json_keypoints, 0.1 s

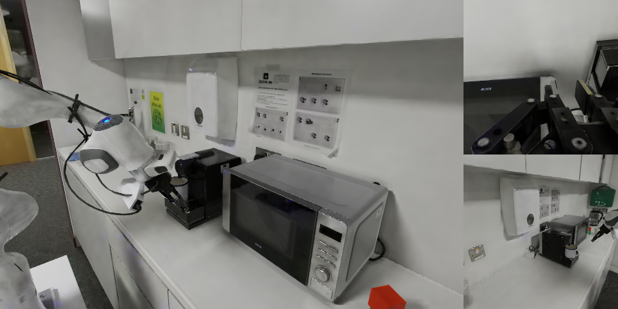R 447 -160 171, 53 -4 -85, 8 100 0, 25. Camera 97 -785 576, 63 71 -31, 75 -66 2
{"arm": {"points": [383.3, -155.5, 272.3, 445.4, -182.7, 170.8, 449.0, -137.8, 171.0]}}

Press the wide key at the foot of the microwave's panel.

{"arm": {"points": [404.7, -201.2, 268.2, 467.1, -230.4, 168.0, 472.8, -192.1, 167.9]}}
